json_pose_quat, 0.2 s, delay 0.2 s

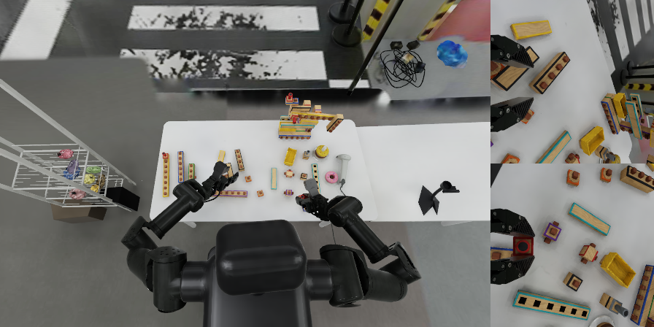R 347 -266 86, 44 16 -89, 35 -94 0, 30. L 495 90 93, 61 -45 -66, -58 -82 3, 48. Camera 47 22 1337, 37 0 -93, -2 -100 -1
{"right": {"position": [0.347, -0.266, 0.086], "rotation": [0.042, -0.955, -0.173, -0.236], "gripper": 0.030}, "left": {"position": [0.495, 0.090, 0.093], "rotation": [0.138, 0.869, -0.270, 0.391], "gripper": 0.048}}

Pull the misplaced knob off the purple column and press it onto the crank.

{"right": {"position": [0.339, -0.293, 0.062], "rotation": [0.028, -0.964, -0.127, -0.233], "gripper": 0.000}, "left": {"position": [0.520, 0.076, 0.096], "rotation": [0.092, 0.898, -0.167, 0.396], "gripper": 0.050}}
